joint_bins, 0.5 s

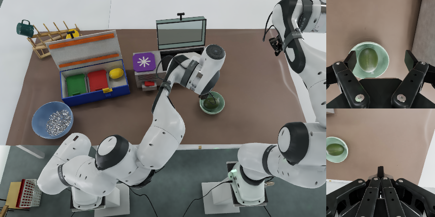R joints -8 -23 -2 -112 -1 89 -13, 418 -476 376, 0 -1 -100, 9 -100 1, 0. L joints 58 -55 -93 -88 -49 99 -131, 358 -161 184, 15 2 -99, 98 14 15, 80. Camera -230 27 1163, 44 -1 -90, -2 -100 0

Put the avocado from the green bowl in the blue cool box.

128 128 128 128 128 128 128 0 150 120 110 170 123 117 111 232
